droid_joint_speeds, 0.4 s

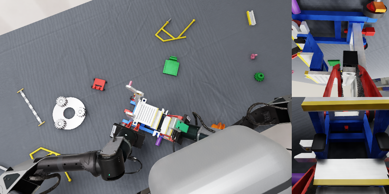R joints -22 138 -40 -114 -62 62, 265 -44 48, 63 59 -49, 68 -74 -2, 72. L joints -20 143 -30 51 84 115, 310 70 149, 37 -39 -84, 73 68 0, 16. Camera 217 68 923, 21 -10 -97, -44 -90 0

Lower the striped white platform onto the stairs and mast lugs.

[0.00, 0.00, 0.00, 0.00, 0.00, 0.00, 0.65, 0.03, 0.00, -0.01, 0.03, 0.00, 0.01, 1.00]
